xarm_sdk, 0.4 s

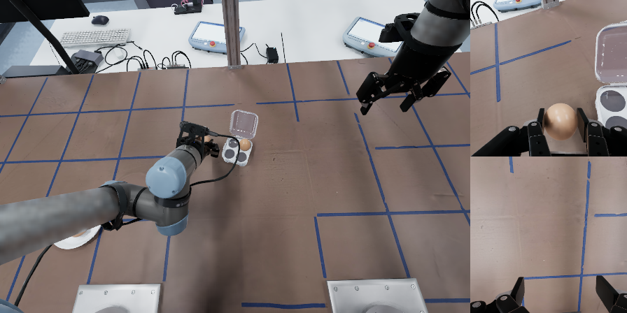R 512 -352 291, -14 -5 -99, -1 -100 6, 87. L 563 117 95, 69 -11 -71, -28 -95 -13, 42. Camera 222 -14 694, 42 4 -91, -2 -100 -5
right.set_servo_cartesian([512.4, -351.7, 290.7, 176.8, 8.1, -0.9])
right.set_gripper_position(848)
left.set_servo_cartesian([562.8, 117.0, 94.9, -169.4, -43.5, -23.8])
left.set_gripper_position(409)

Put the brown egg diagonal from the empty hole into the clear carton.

right.set_gripper_position(849)
left.set_servo_cartesian([536.4, 36.4, 109.8, -180.3, -52.0, -19.0])
left.set_gripper_position(315)
